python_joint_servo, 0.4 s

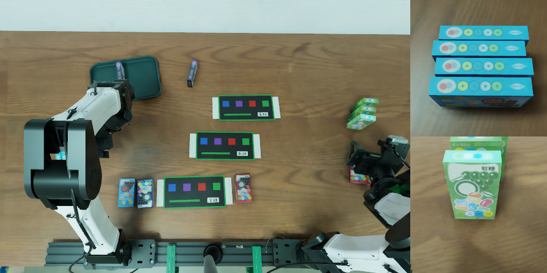R joints -51 95 22 40 -36 -22, 292 -459 69, 88 -16 -45, -18 -98 1, 81. L joints -2 117 73 -66 -47 -113, 300 373 79, -20 74 -64, 97 26 -1, 89. Camera 65 32 799, 33 -1 -94, 0 -100 1
right.servo_j([-0.889, 1.663, 0.378, 0.697, -0.632, -0.379])
right.gripper.move(0.081)
left.servo_j([-0.028, 2.037, 1.281, -1.145, -0.814, -1.966])
left.gripper.move(0.089)

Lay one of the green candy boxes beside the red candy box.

right.servo_j([-0.882, 1.661, 0.406, 0.686, -0.663, -0.358])
right.gripper.move(0.082)
left.gripper.move(0.090)
